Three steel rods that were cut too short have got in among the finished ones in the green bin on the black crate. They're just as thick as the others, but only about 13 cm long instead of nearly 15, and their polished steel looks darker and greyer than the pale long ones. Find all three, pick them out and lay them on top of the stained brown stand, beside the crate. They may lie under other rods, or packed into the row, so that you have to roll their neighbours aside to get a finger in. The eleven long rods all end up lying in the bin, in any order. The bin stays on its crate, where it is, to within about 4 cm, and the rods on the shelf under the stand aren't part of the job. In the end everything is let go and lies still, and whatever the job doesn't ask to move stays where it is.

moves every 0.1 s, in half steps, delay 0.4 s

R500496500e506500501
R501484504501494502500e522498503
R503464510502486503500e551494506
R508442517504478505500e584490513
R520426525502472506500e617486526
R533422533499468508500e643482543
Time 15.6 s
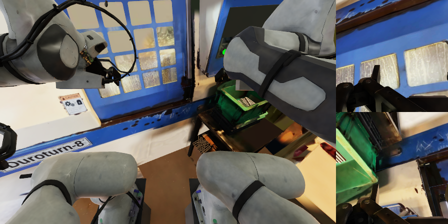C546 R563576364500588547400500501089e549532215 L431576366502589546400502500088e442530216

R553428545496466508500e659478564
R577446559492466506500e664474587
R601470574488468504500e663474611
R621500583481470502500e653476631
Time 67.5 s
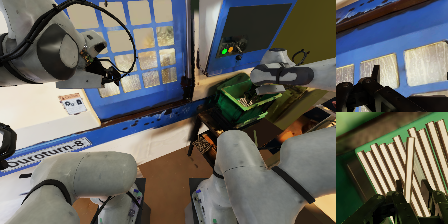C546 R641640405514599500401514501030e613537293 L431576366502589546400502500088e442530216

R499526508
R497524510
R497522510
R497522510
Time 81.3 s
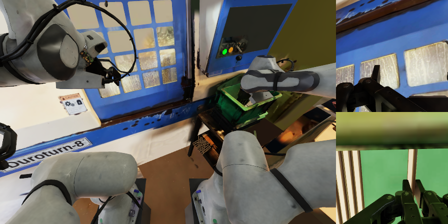C546 R609644389500600495408498461011e610532282 L431576366502589546400502500088e442530216

R501516524506498498490
R502516522
R502516522504498499514
R502516522504498499511
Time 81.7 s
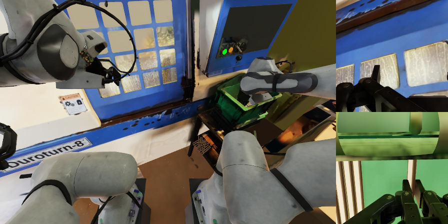C546 R610645389500600495408498461011e611532282 L431576366502589546400502500088e442530216

R502516522504498499511
R502516522
R502514522
R500512520
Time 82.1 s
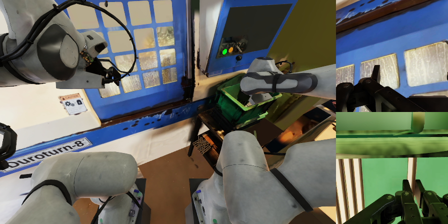C546 R610645389500600496408499461018e611532282 L431576366502589546400502500088e442530216

R498508517
R499506516
R499504516
R499504516
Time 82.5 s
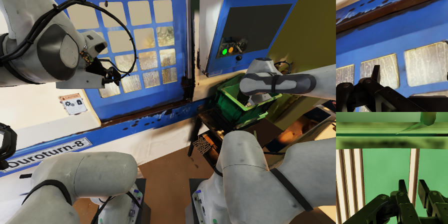C546 R610646390502600496409500459022e611532283 L431576366502589546400502500088e442530216

R499504516
R499504516
R499504516
R498504514
R499504511
R498504507
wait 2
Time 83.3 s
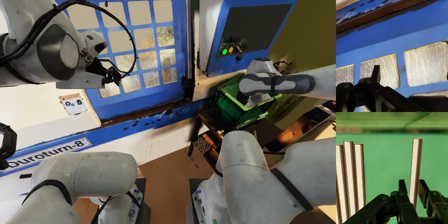C546 R610646391502600497409501459022e611533284 L431576366502589546400502500088e442530216

R498502497
R498502497
R498502497
R498502497
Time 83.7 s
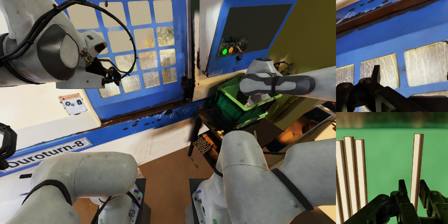C546 R610647392501600498408500460022e613534284 L431576366502589546400502500088e442530216

R498502497
R499502496
R499502496
R499502496
R502468499
R504432499
R529428518502500493478
R552432531507500487478
R552454525506500488479
R565472528505498484493
R574482536506496478500
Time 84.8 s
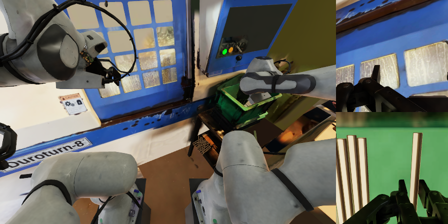C546 R612641395503600499408503460014e612534283 L431576366502589546400502500088e442530216

R578486545507496477500
R563486542507496479500
R556484540507498479500
R553482535508498478500
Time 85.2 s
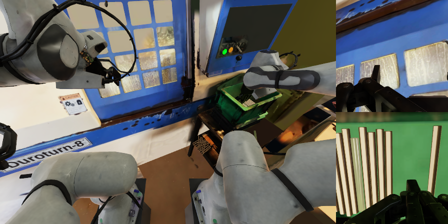C546 R621638400510599503408510461000e612534285 L431576366502589546400502500088e442530216

R550480532508498478500
R538478523506498482500
R532484518506500488500
R527488515503500490500
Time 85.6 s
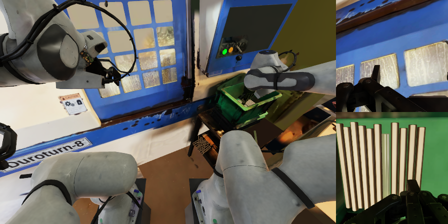C546 R628639405517598506410518461000e612535288 L431576366502589546400502500088e442530216

R524492512502500493500
R523492513502498493500
R521492514503498495500
R519492515503498495500
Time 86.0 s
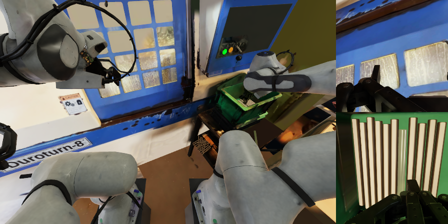C546 R632641407522597508411523461000e613536291 L431576366502589546400502500088e442530216

R519494515
R515490513
R511486514
R510482513
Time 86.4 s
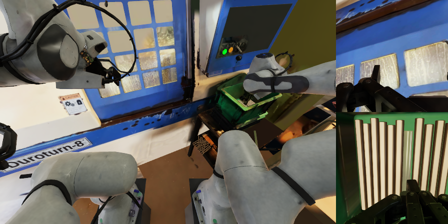C546 R634643408523597507411524461000e613536292 L431576366502589546400502500088e442530216

R509482511
R509482511
R509482511
R509482508
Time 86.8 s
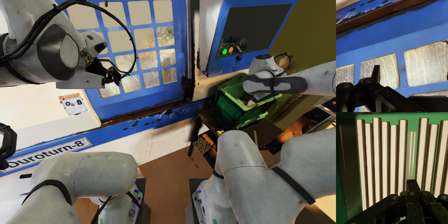C546 R635644408524597507411524461000e613537293 L431576366502589546400502500088e442530216

R508486504
R506488501
R502490499
R502492499
R502492499
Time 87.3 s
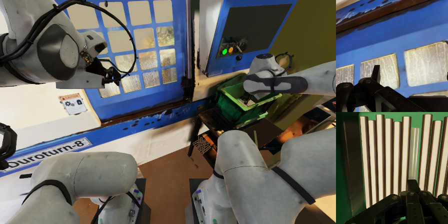C546 R636643410524597509411525461000e613537293 L431576366502589546400502500088e442530216

R502492499
R502492499
R503492498
R503492498
R502492496
R502492496
R502492496
R502500496
R502506496
R502510496
R500514497
R498516497
R495516497
R488516491
R480516488
